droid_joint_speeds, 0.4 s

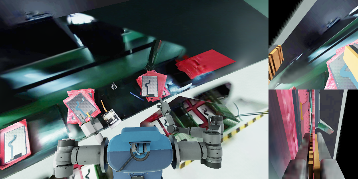R joints -61 53 -92 -75 60 35, 474 -223 28, 96 28 -1, 1 0 100, 0. L joints 75 59 -113 82 125 -48, 279 375 217, 80 58 16, 51 -50 -70, 58. Camera -81 23 1202, 49 -1 -87, -4 -100 -1

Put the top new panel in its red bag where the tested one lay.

[0.06, -0.12, -0.25, 0.12, 0.00, -0.15, 1.00, 0.00, 0.00, 0.00, 0.00, 0.00, 0.00, 0.14]
